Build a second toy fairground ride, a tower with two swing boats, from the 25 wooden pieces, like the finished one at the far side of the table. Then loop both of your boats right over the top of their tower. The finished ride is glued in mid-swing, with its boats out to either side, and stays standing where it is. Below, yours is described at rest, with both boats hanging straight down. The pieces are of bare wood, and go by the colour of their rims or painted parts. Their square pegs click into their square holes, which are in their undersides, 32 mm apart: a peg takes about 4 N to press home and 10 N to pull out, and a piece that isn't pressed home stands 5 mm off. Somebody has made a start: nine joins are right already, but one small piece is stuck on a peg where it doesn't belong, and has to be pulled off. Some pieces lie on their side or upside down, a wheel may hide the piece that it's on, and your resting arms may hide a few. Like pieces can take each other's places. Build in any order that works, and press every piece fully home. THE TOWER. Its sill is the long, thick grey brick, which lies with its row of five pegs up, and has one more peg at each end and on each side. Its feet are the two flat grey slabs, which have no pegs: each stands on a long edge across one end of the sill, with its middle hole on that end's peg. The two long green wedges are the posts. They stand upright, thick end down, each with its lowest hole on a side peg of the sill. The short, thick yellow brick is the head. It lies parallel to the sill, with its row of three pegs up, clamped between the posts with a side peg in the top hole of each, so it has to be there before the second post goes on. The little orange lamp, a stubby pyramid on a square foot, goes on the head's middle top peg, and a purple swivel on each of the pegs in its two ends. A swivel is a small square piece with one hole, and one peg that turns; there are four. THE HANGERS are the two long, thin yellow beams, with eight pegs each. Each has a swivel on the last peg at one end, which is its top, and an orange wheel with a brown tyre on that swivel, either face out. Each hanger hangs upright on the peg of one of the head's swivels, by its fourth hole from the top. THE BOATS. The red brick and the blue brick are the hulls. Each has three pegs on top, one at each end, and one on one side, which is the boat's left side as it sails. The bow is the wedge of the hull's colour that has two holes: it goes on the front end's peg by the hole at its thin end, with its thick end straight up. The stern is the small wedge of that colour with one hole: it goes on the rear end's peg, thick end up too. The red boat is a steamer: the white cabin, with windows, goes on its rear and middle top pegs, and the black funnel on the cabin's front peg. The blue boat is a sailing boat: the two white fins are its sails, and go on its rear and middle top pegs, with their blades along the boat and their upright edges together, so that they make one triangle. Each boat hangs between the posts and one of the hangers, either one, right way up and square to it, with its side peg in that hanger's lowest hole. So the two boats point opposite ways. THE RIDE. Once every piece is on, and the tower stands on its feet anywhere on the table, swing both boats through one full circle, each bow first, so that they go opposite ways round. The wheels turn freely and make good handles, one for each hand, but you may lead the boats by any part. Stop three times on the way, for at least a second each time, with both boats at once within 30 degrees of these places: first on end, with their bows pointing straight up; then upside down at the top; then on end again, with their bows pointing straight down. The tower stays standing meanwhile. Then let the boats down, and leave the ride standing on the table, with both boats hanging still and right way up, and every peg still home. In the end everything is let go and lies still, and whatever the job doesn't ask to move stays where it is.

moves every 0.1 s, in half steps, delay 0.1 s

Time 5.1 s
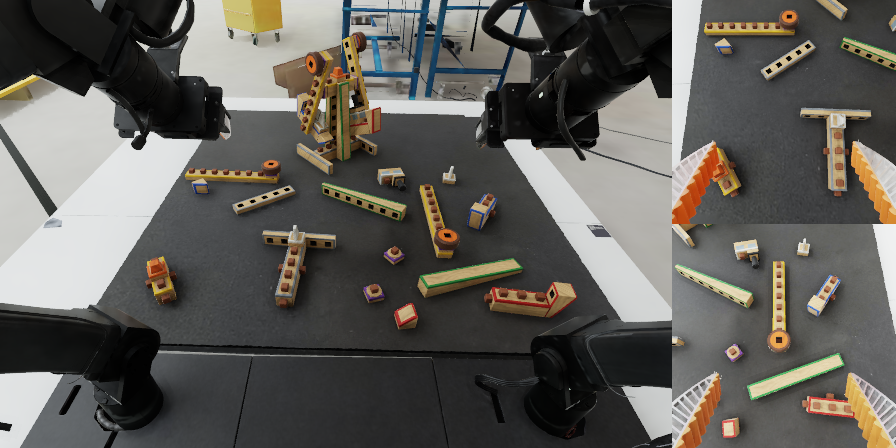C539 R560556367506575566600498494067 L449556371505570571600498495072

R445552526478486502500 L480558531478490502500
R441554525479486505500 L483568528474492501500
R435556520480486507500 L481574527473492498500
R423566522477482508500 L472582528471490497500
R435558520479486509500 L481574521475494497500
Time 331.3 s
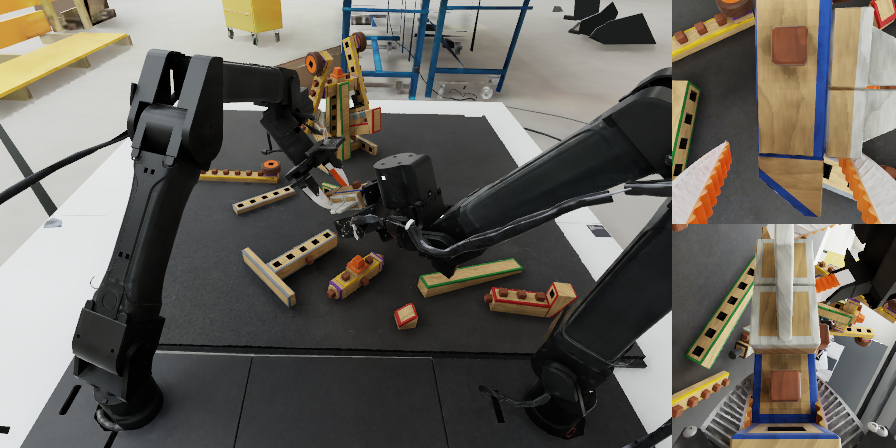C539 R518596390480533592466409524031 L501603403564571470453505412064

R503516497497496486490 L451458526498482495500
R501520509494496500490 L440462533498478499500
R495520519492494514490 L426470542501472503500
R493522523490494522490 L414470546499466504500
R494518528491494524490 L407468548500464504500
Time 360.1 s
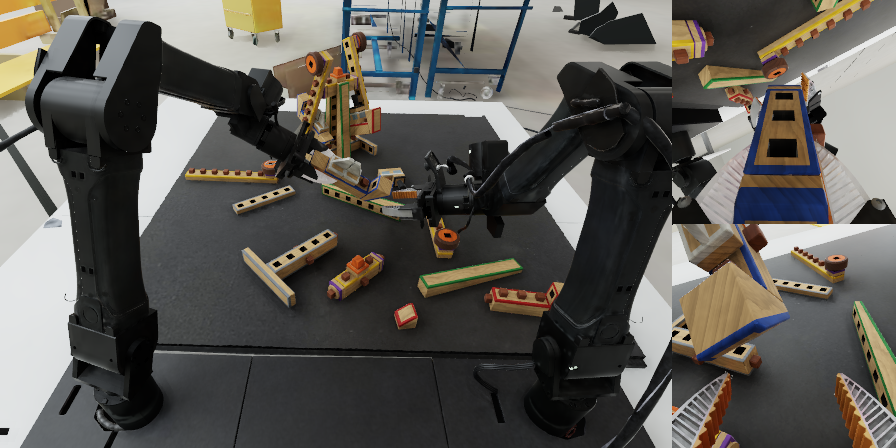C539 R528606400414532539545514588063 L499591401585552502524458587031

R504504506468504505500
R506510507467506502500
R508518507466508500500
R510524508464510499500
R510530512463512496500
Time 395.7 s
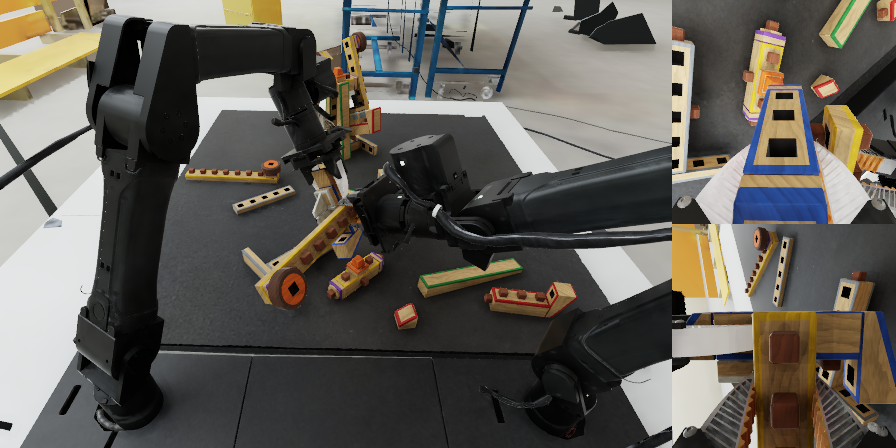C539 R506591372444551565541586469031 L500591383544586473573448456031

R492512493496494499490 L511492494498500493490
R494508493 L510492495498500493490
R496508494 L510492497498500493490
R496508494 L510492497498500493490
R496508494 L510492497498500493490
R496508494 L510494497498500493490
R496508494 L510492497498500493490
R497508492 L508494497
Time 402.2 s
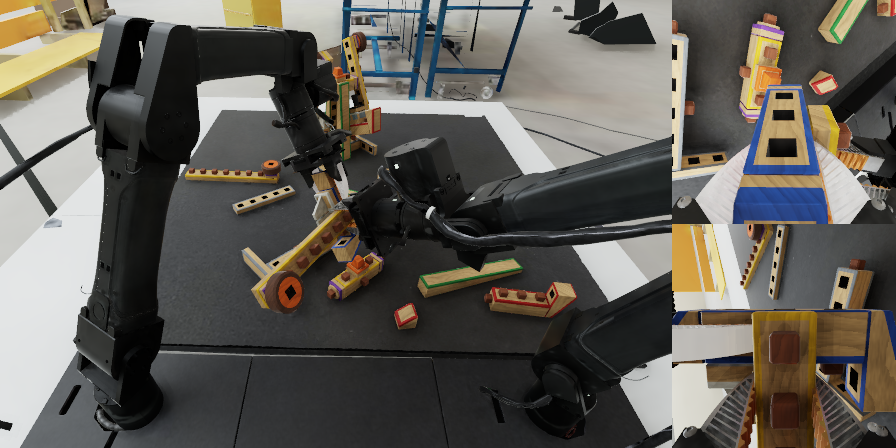C539 R504593372442552562542585468031 L500591381544585471574448457031

R518500509504510495490 L471516502502500518490
R518500509505510493490 L471516502502500518490
R519500512505510493490 L471516502502500518490
R519500512505510493490 L471516502502500518490
R519500512505510493490 L474516501502502516490
R521500512505510493490 L474516501502502516490
R520500514505512493490 L476514501502502516490
R520500514505512493490 L478514502503502514490
R521500512505510491490 L478514502503502514490
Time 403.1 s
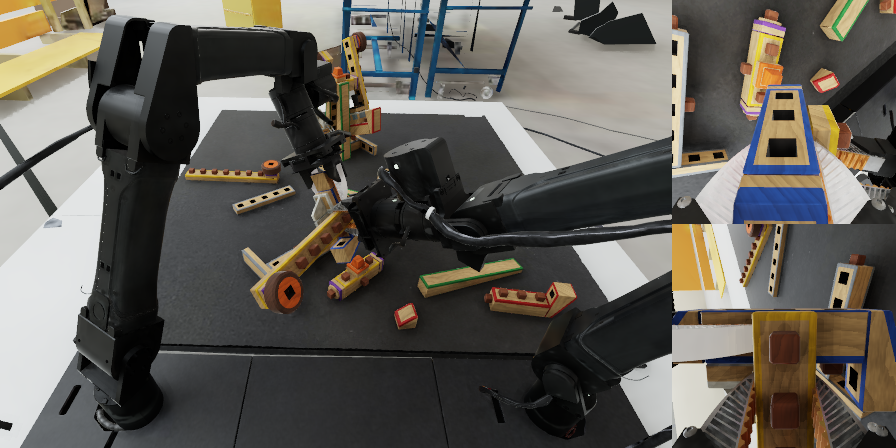C539 R504593371441552561541585467031 L499591381543585470574448457031

R522500515507510492490 L480514503503502514490
R520500514507510492490 L480514503503502514490
R510500506503506497490 L490508503502500507533
R500500500500500500490 L500500500500500500533
L504498501499500497522
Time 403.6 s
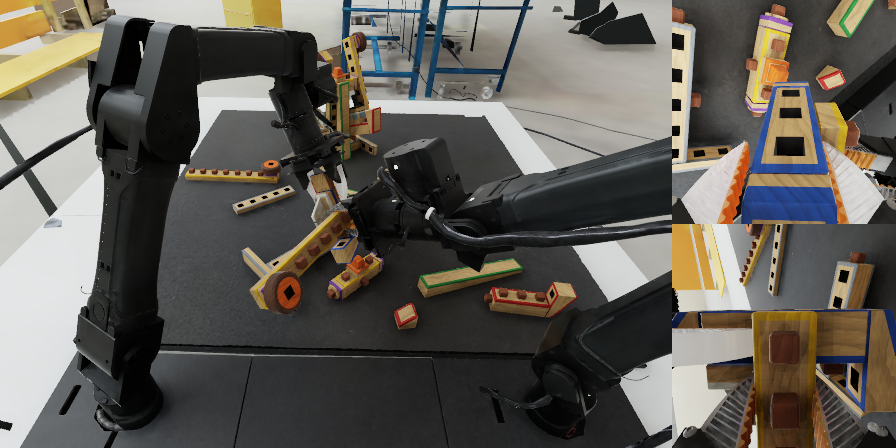C539 R503593371441552561541585467031 L498592380539587470576451457052

R505500504 L515494506501498492500
R506496507 L516478525507498488500
R508496507 L519464546513498483500
R508496507503506499490 L519448563518498481500
R507496509503506499490 L518442576521498480500
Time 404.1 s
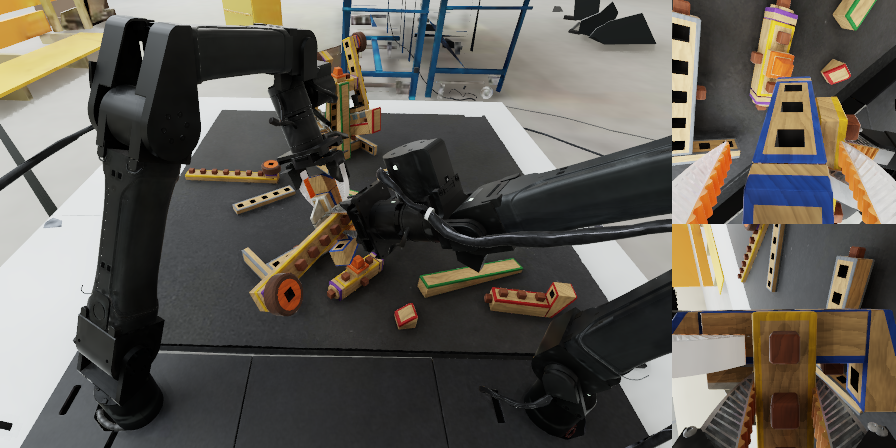C539 R503594371440553560541585467031 L497591381538588471576452456063

R509496510503506499490 L512444569520498482500
R509496510503506499490 L510446564520500482500
R507494509504506500490 L504446555519500484500
R508494507504506500490 L500442556519498484500
R509494510504506500490 L491442539518496488500
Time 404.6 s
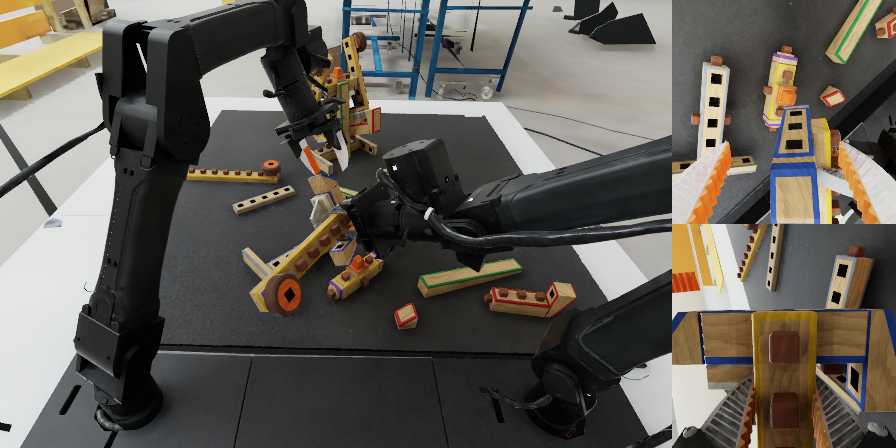C539 R503594370439553560541585467031 L496581392544588481573453450063

R509494510504506500490 L482442525514496491500
R509494510504506500490 L473446498508494495500
R507494509504506500490 L466440483506494496500
R509494510504506500490 L457432462503492497500
R509494510504506500490 L448420446503490499500
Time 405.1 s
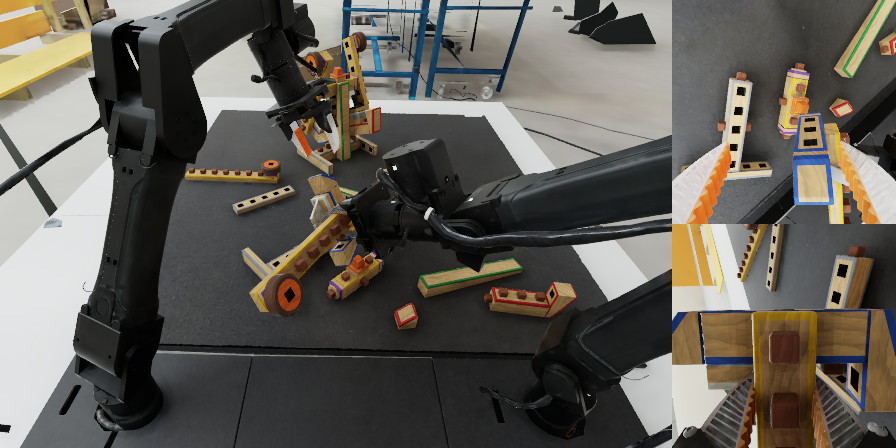C539 R503594370439553560541585467031 L492576397544589490574457448063

R509494510504506500490 L440418432500488500500
R507494509504506500490 L435422424497488501500
R508494507504506500490 L440436421497484501500
R508494507504506500490 L459454439496488500500
R509494510504506500490 L478468457494490498500
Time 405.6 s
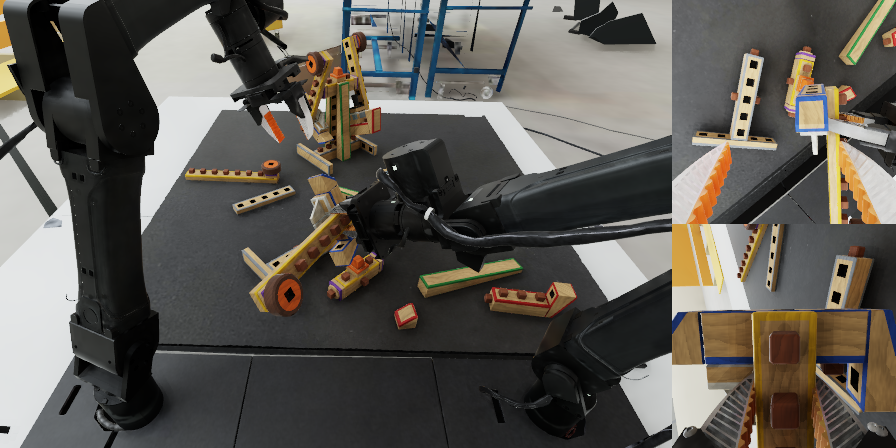C539 R503594370439553560541585467031 L481565389543590498577462449063

R509494510504506500490 L492480471491492496500
R509494510504506500490 L495484474489492496500
R508494507504506500490 L497480475491492495500
R508494507504506500490 L495480474491492495500
R508494507504506500490 L495480474491494495500
R509494510504506500490 L497480475491494495500
R509494510504506500490 L497480475491494495500
R508494507 L497480475491494495500
R506494507 L497480475491494495500
R506494507 L497480475491494495500
R506494507 L497480475491494495500
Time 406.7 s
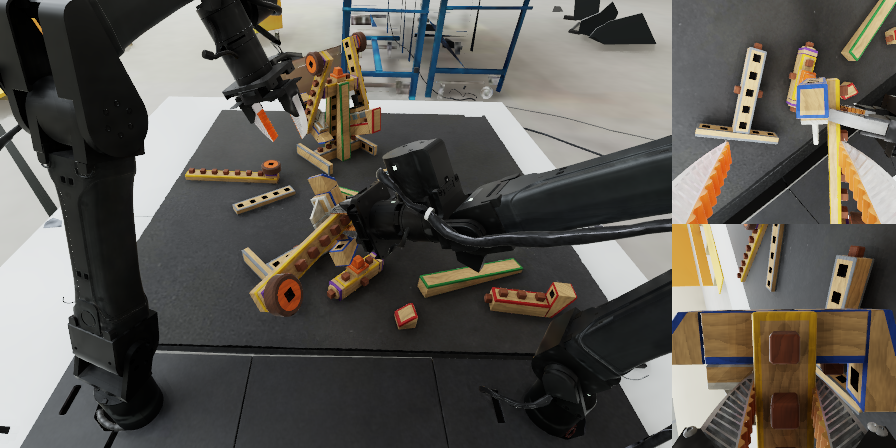C539 R503594370439553560541585467031 L480564388542591499578463449063

R506494507 L497482473491496495500
R506494507 L499482474491498496500
R506496507 L499488476491498496500
R506496507 L500494478490500498500
R506496507 L500496478489500500500
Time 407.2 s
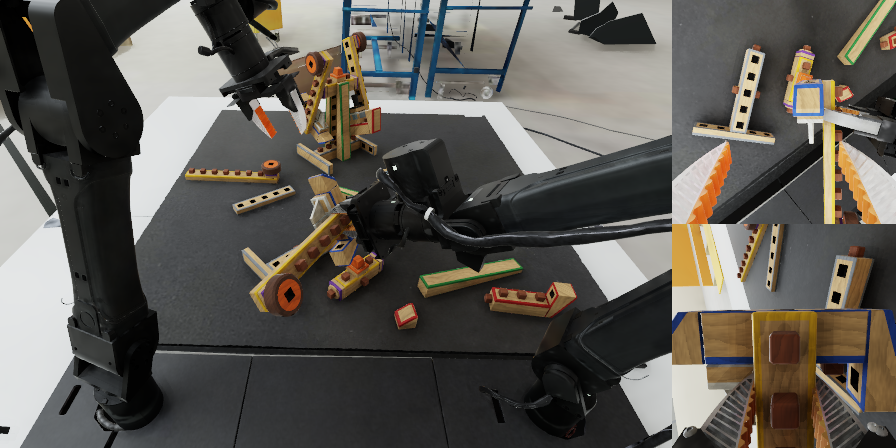C539 R503594370439553560541585467031 L480562387544590501579462451063

R506496507 L500496478491500501500
R506496507 L500496478491502501500
R505496504 L498496478491502501500
R506498502 L498496478491502501500
L500496478491502501500
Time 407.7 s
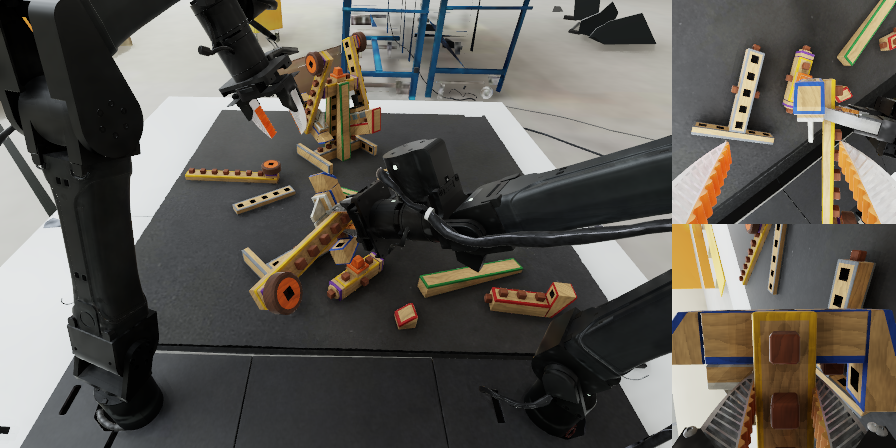C539 R503594371440552561541585467031 L480562387544590501579462452063

L500496478491502501500
L500496478491502501500
L498496478491502501500
L498496478491502501500
R500496500 L498496478491502501500
R500496500 L500496478491502501500
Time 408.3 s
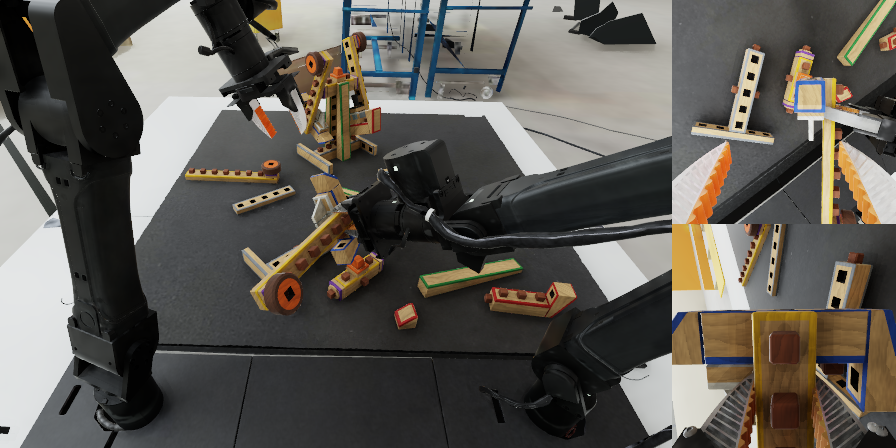C539 R504594371441552561541585467031 L480562387544590501579462452063

L498496478491502501500
L497496480491502501500
L498496478491502501500
L497498480491502501500
L497498480491502501500
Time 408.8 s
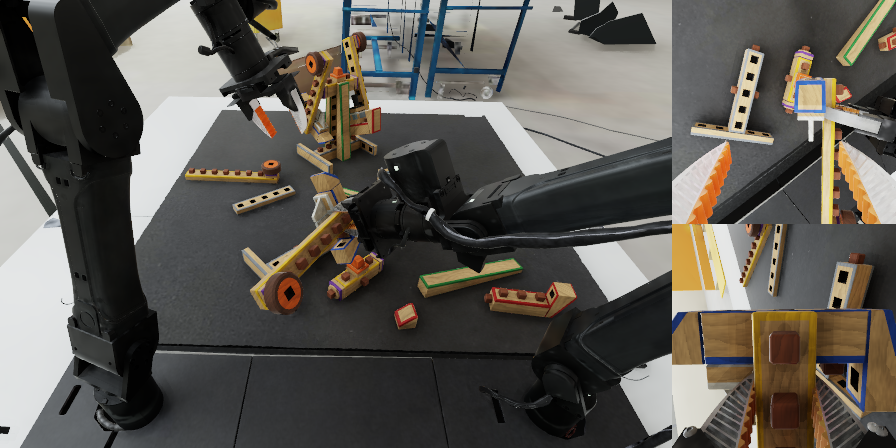C539 R504594371441552561541585467031 L480562387544590501579462452063

L497498480491502501500
L497498480491502501500
L516510498490506498500
L535526516491508496500
L547540529489510496500
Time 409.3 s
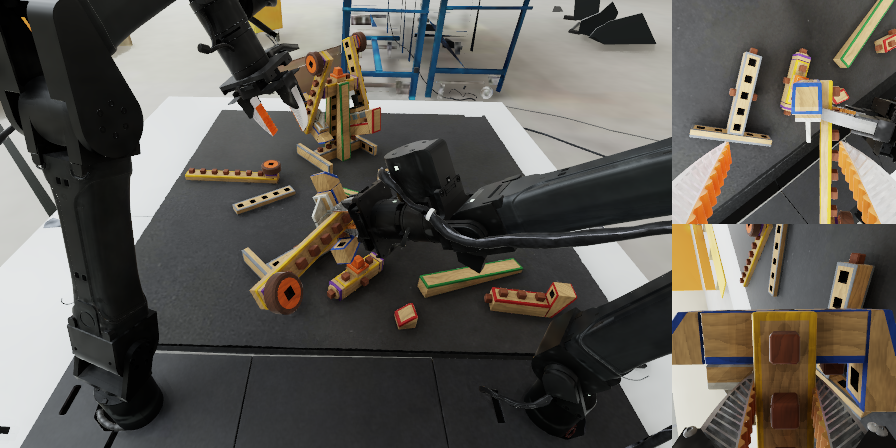C539 R504593371441552562541585467031 L481560388546589502578461451063

L555562536484512498500
L560566538486514497500
L549550528491512496500
L545544522495512496500
L543538523500510496500
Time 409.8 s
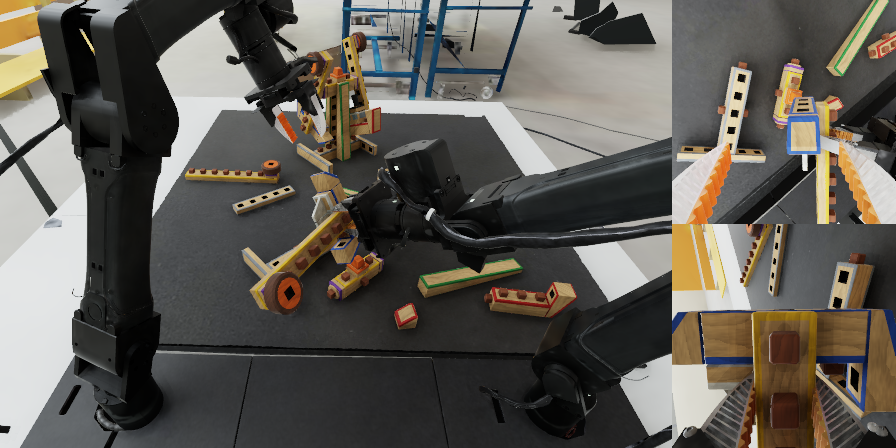C539 R504593371441552562541585467031 L487567393548588495575456451063

L544540525500512496500
L539538528501510496500
L537540527501510496500
L534538522501508496500
L537538521501508496500
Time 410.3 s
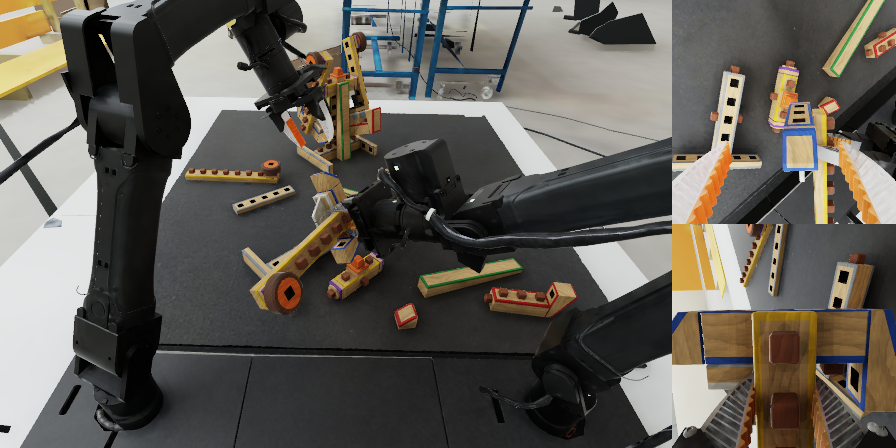C539 R504593371441552562541585467031 L491570394549587491574454451063

L538542523501508496500
L537544525501508496500
L537546527501508496500
L537542527503508497500
L534536528506506496500
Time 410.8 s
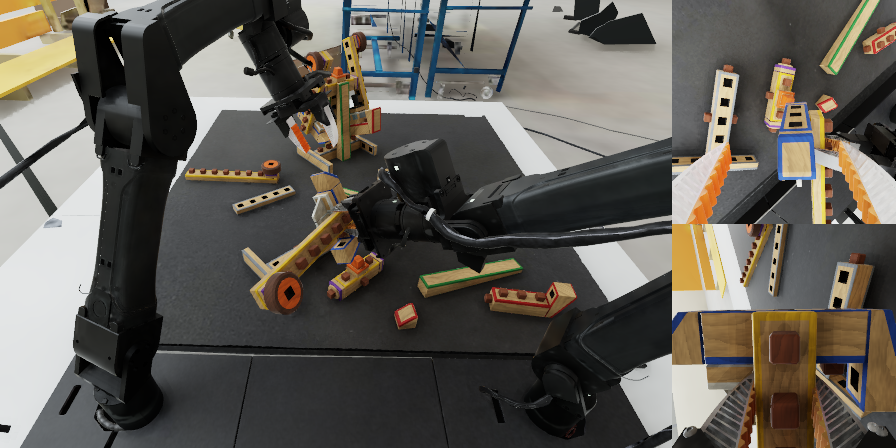C539 R504593371441552562541585467031 L492572394548587488573452451064

L530532527508506497500
L528528528508506495500
L528528528508506495500
L528528528508506495500
L528528528508506495500
L527528530508506495500
L525528529508504495500
L523522530510504495500
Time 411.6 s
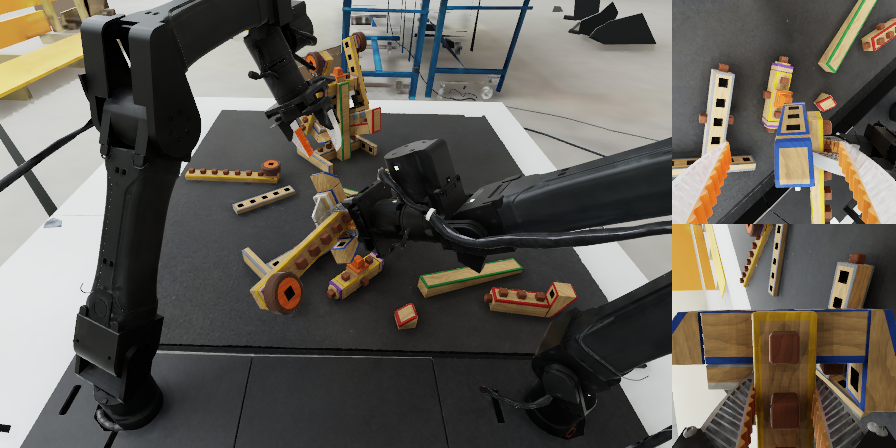C539 R504593371441552562541585467031 L494574394548586485572451451064

L520516531513502494500
L520514531513502494500
L519514533513502494500
L519514533513502494500
L519512533513502494500
L519512533513502494500
L519514533513502494500
L519512533513502494500
L520512531513502494500
L520512531513502494500
L519512533513502494500
L519512533513502494500
L518512532513502494500
L518512532513502494500
L519510533513502494500
L519510533513502494500
L518510531513502494500
L516508530510504495500
L517508528510504497500
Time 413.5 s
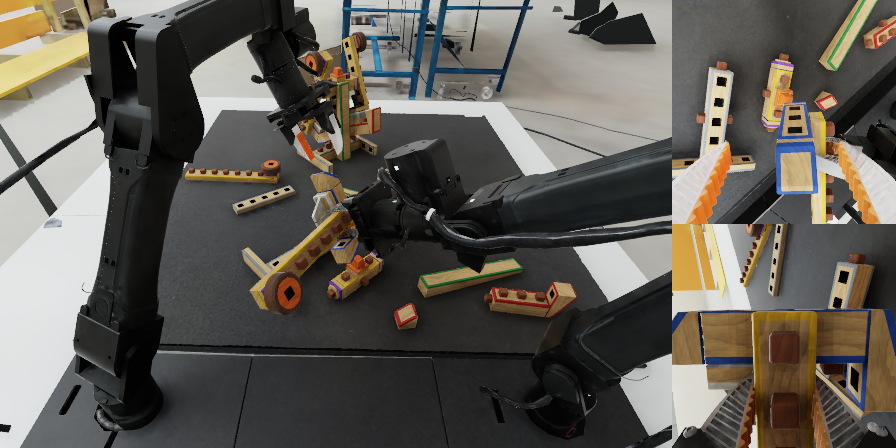C539 R504593371441552562541585467031 L494576393548586484572451451064

L517508528510504497500
L514506520508504497500
L511504517508504497500
L511504515508504497500
L511504515507502498500
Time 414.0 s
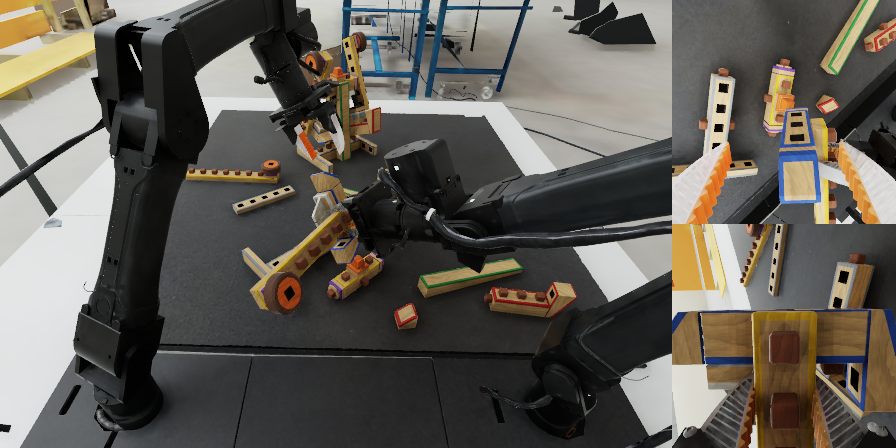C539 R504593371441552562541585467031 L495576395548586484572451450064

L511504515507502498500
L511504515507502498500
L511504517507502498500
L509504516507502498500
L509504516505502498500
L509506516505502498500
L509506514505502498500
L508506514
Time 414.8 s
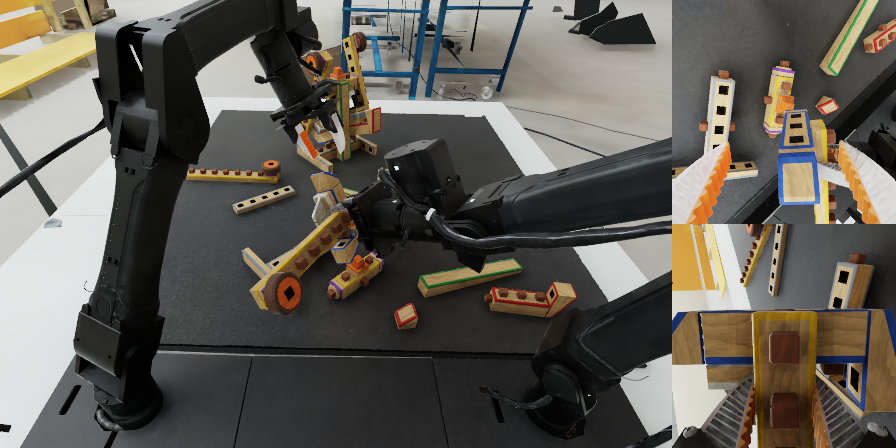C539 R504593371441552562541585467031 L495576395548586485572451450064

L508506514
L508506514
L508506514
L508506514
L508504514
L506502511
L506500511505500498500
L505498508
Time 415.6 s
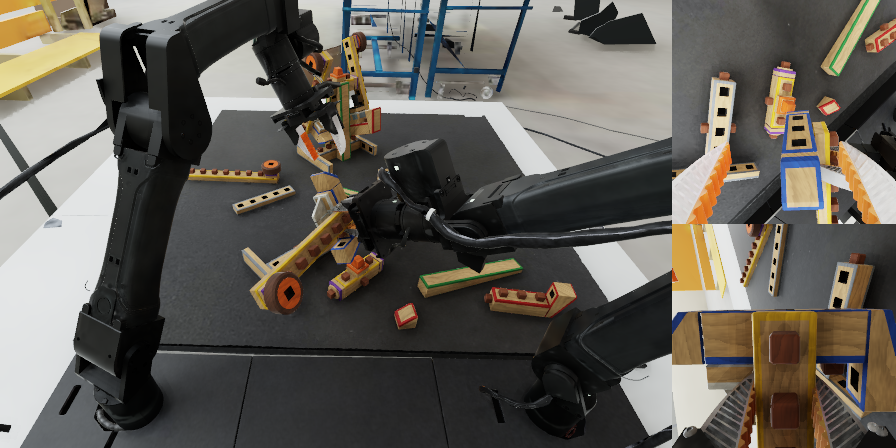C539 R504593371441552562541585467031 L496577396548586484571451449064

L505498508505500498500
L505498508505500498500
L505498508505500498500
L505498508
L505498508505500498500
L505498508
L505498508505500498500
L505498508505500498500
L505498508
L505498508505500498500
L505498508505500498500
L505498508505500498500
L505498508
L505498508505500498500
L505498508
L505498508
L505498510
L505498510
L505498510
L505498510
L505498510
L505498510
L505498510
L505498510
L503498510
L502498507
L502498505
hold
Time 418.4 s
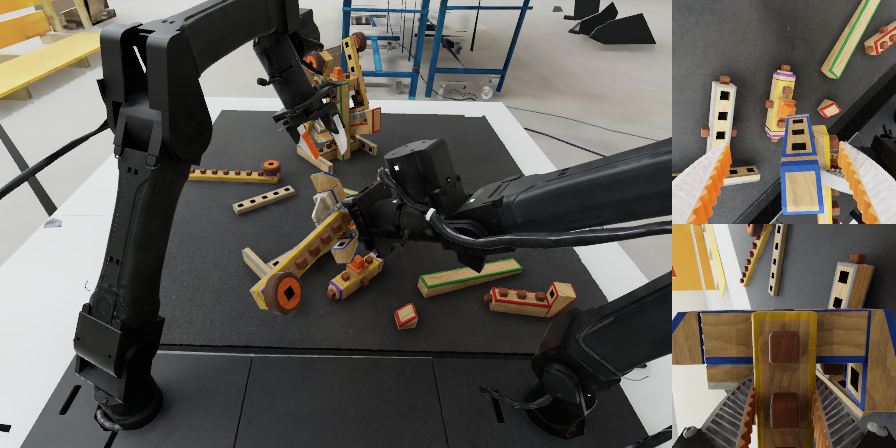C539 R504593371441552562541585467031 L496577396548586485571452449064

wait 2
R524506516501506485490
R548512531504512474490
R566514540507516464490
R572512541509516461490
R569512531507514460490
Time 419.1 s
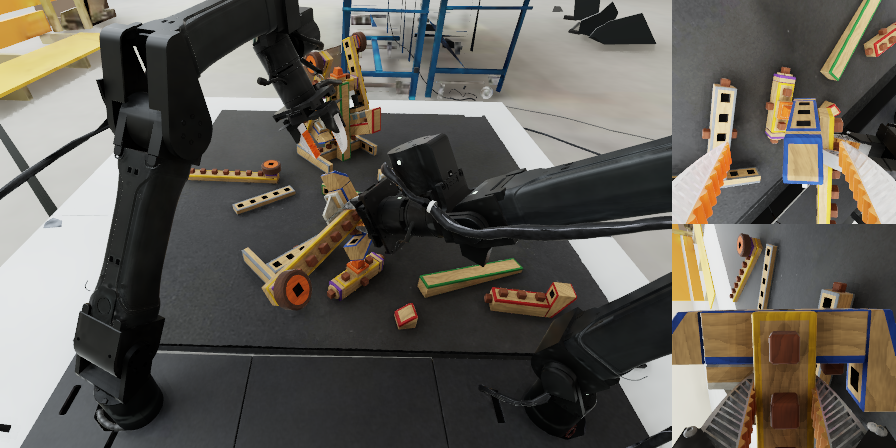C539 R509595375449556565547581466031 L496577397549586486571452448064

R569512527504512461490
R571512523502512460490
R573512522501512460490
R578512519499512457490
R583510519498512454490
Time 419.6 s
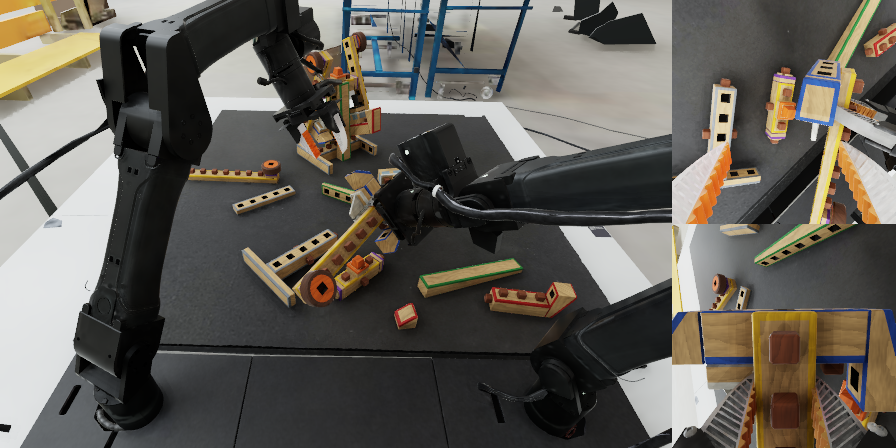C539 R521596380467563570561571464031 L496577397549586486571452448064

R592508523496512449490
R596506524493512446490
R598500534488510442490
R597502537482508440490
R574512526483506450490
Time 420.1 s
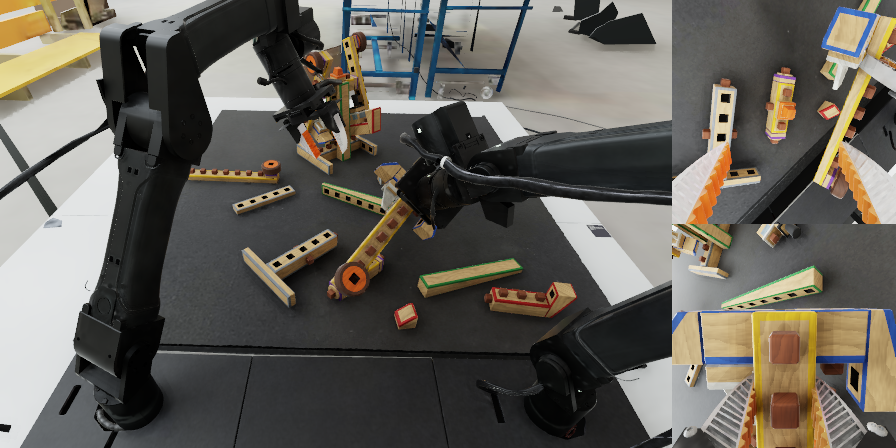C539 R536593387489569572573554459031 L496577397549586486571452448064

R566518528477504455490
R564518535472502457490
R563512548471504459490
R562512556471504463490
R557522552468502466490
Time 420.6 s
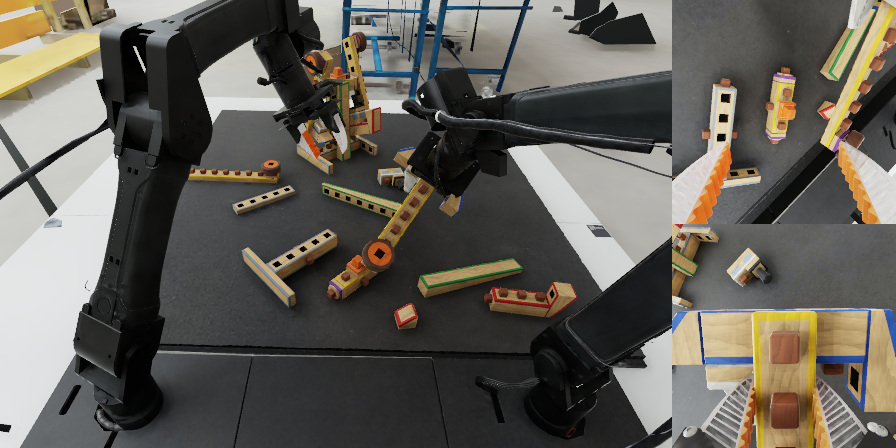C539 R546590399507575566581535452031 L496577397549586486571452448064

R558526556465500467490
R545530532470500473490
R544534530470498478490
R547540533469498480490
R553544552467500481490
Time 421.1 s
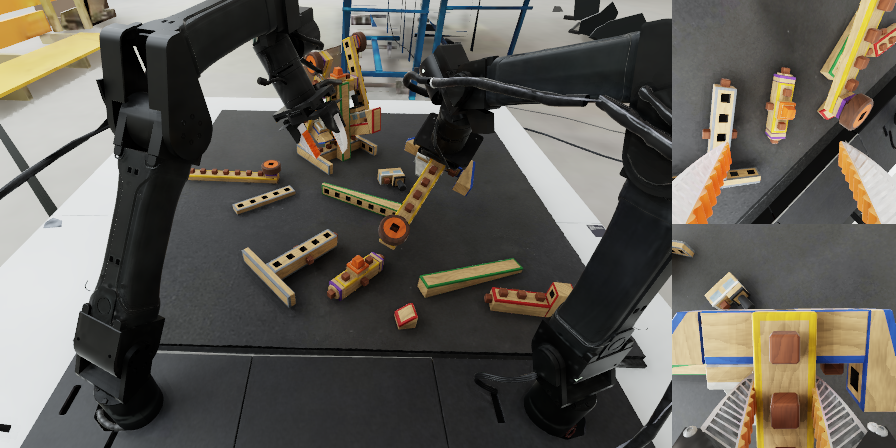C539 R553589412516579559583521448031 L496577397549586486571452448064

R542544535472500485490
R539550528468498488490
R541554527468496490490
R546560543467496492490
R539560526468496494490
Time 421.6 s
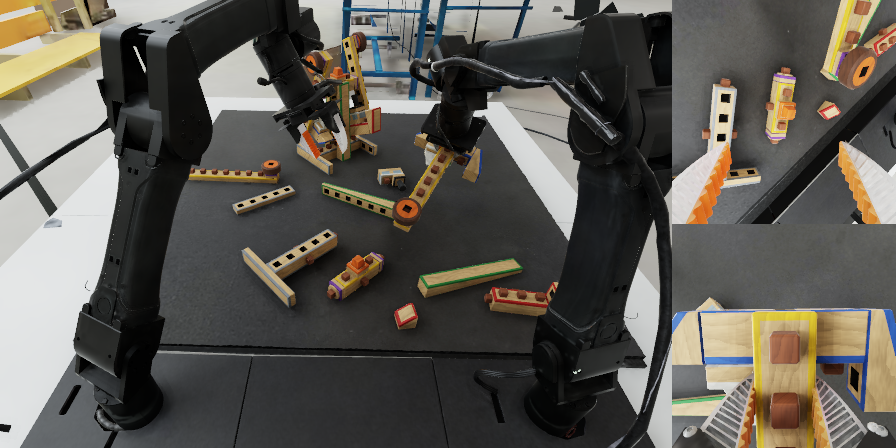C539 R561591426523582552583512445031 L497577397549586486571452448064

R538566517467496496490
R539570515465494497490
R547574529465496497490
R542572514468496499490
R544580504467496498490
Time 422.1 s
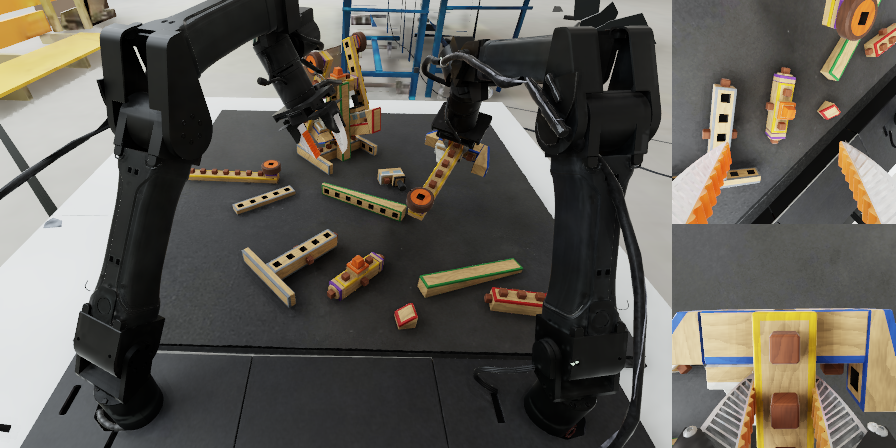C539 R570596438525585546582506444031 L497577397549586486571452448064

R543584499466494500490
R545584511467496502490
R540582501467496502490
R529586486470496501490
R513586473471494502490
